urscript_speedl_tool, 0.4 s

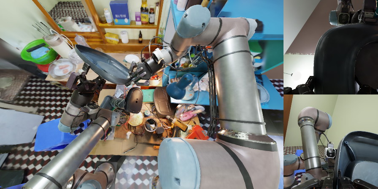R -72 315 197, -84 20 -51, -55 -28 79, 9. L -186 255 231, 54 -51 67, 28 86 42, 74. Camera 790, -1 91 41, 100 2 0

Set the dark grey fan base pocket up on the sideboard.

speedl(in_tool([-0.001, 0.004, -0.042, 0.03, 0.00, -0.03]), a=5) # right
rq_move(168) # right
speedl(in_tool([-0.002, 0.002, -0.013, -0.01, -0.01, 0.04]), a=5) # left
rq_move(158) # left
